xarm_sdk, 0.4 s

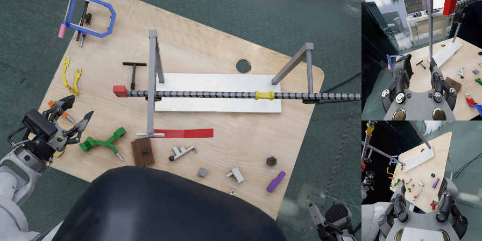R 254 -331 229, 73 55 -41, 23 -77 -60, 87. L 259 289 265, 95 -30 -11, -31 -94 -13, 44. Camera 193 9 1092, 15 6 -99, 37 -93 0
right.set_servo_cartesian([253.7, -330.7, 229.0, -124.7, -43.3, -27.7])
right.set_gripper_position(616)
left.set_servo_cartesian([258.8, 289.0, 264.9, -130.7, -80.3, -67.1])
left.set_gripper_position(307)

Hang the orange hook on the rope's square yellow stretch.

right.set_servo_cartesian([237.0, -285.4, 183.0, -138.9, -10.5, -20.3])
right.set_gripper_position(463)
left.set_servo_cartesian([238.6, 366.9, 179.9, -148.9, -61.7, -47.0])
left.set_gripper_position(222)
